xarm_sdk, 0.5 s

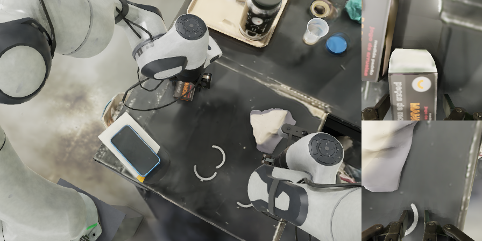R 400 -222 8, 1 -2 -100, 16 -99 3, 28. L 512 144 10, 0 -1 -100, 24 -97 1, 82. Camera 159 -15 1009, 23 12 -97, 46 -89 0
right.set_servo_cartesian([399.7, -221.7, 7.7, 178.5, -0.6, 9.3])
right.set_gripper_position(270)
left.set_servo_cartesian([512.0, 144.1, 9.7, 179.5, 0.4, 13.8])
left.set_gripper_position(789)

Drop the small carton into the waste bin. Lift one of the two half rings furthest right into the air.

right.set_servo_cartesian([399.8, -221.7, 4.7, 178.6, -0.2, 9.3])
right.set_gripper_position(267)
left.set_servo_cartesian([510.3, 146.5, 12.9, 179.9, 0.1, 13.8])
left.set_gripper_position(794)
